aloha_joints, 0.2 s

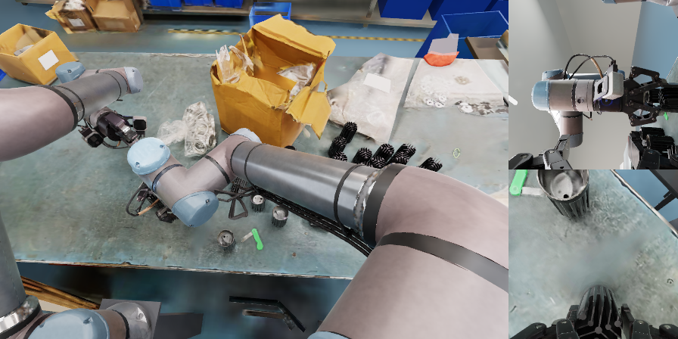R joints 139 -60 93 -123 -90 7, 318 223 55, 0 0 -100, -69 73 1, 48. L joints 97 -42 72 -18 -136 100, 457 347 199, -57 -81 16, -9 -13 -99, 66. Camera 72 -1 750, 50 4 -87, 5 -100 -2
[1.699, -0.732, 1.264, -0.308, -2.379, 1.745, 0.75, 2.429, -1.043, 1.621, -2.142, -1.563, 0.114, 0.55]

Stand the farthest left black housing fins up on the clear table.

[1.699, -0.732, 1.264, -0.308, -2.379, 1.745, 0.75, 2.429, -1.039, 1.624, -2.148, -1.563, 0.115, 0.10]
